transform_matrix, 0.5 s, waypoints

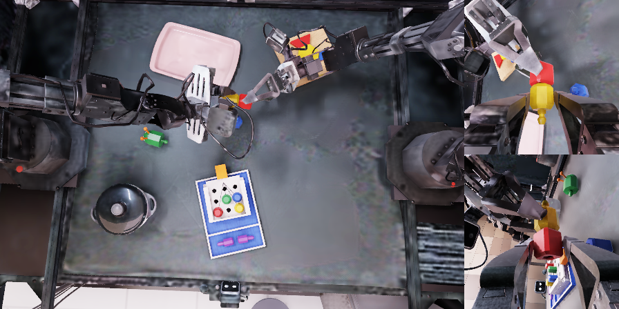R 117 -20 97, -43 90 -3, 21 6 -98, 31. L 114 16 105, 33 -67 -67, -84 12 -53, 28. Camera -104 4 708, 15 1 -99, 4 -100 0
right matrix: 0.880 0.205 -0.428 0.117 0.425 0.062 0.903 -0.020 0.212 -0.977 -0.033 0.097; gripper: 0.031
left matrix: -0.434 -0.839 0.327 0.114 -0.733 0.118 -0.670 0.016 0.524 -0.531 -0.666 0.105; gripper: 0.028

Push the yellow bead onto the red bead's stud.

right matrix: 0.884 0.195 -0.425 0.116 0.420 0.067 0.905 -0.018 0.205 -0.979 -0.023 0.098; gripper: 0.021
left matrix: -0.422 -0.850 0.316 0.114 -0.730 0.112 -0.674 0.019 0.537 -0.515 -0.668 0.107; gripper: 0.019
